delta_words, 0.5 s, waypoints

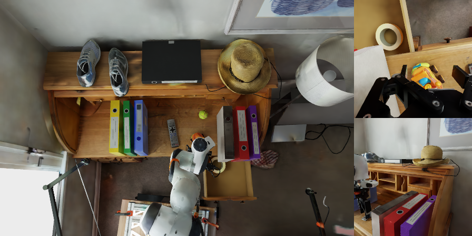R 138 1486 148, 8 100 -3, -98 8 18, 84. Camera 1794, 0 97 25, 100 0 0

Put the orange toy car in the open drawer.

R left 3 down 27 away 93 tipnear 13 ccw 21 tipright 6 open 1
